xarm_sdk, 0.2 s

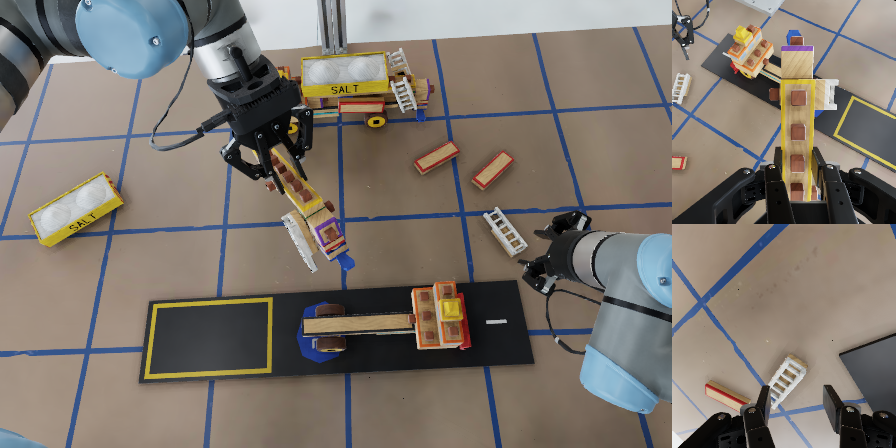R 446 -338 78, 41 9 -91, -80 52 -31, 54. L 510 63 258, -40 -25 -88, -51 86 -1, 32. Camera 197 -27 807, 40 4 -92, -3 -100 -6
right.set_servo_cartesian([445.6, -338.5, 78.1, -161.1, 16.8, -117.4])
right.set_gripper_position(522)
left.set_servo_cartesian([509.6, 62.5, 257.7, -179.4, -28.3, -149.5])
left.set_gripper_position(307)

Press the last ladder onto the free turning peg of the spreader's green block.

right.set_servo_cartesian([478.6, -333.4, 64.4, -175.4, 10.9, -137.7])
right.set_gripper_position(523)
left.set_servo_cartesian([509.5, 62.7, 257.7, -179.4, -28.3, -149.5])
left.set_gripper_position(2)
